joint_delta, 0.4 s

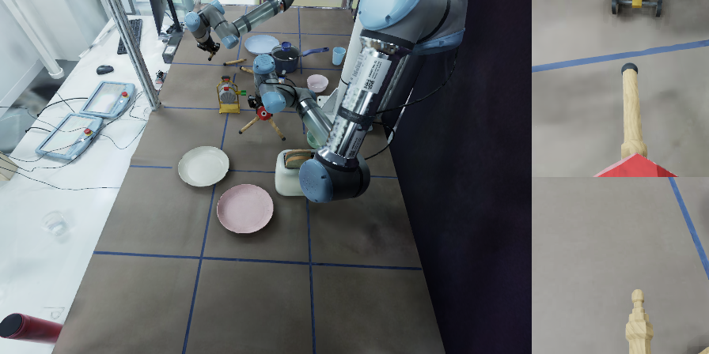R joints 54 -31 45 -103 103 131, 726 -392 94, -12 -54 -84, -99 16 4, 15. L joints -36 -113 -108 -107 -121 27, 403 162 144, -1 -28 -96, -99 16 -4, 65. Camera 371 1121 1008, 1 -57 -82, -100 -4 1

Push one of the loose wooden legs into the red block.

R558525665295620346485 L536498516250544767459
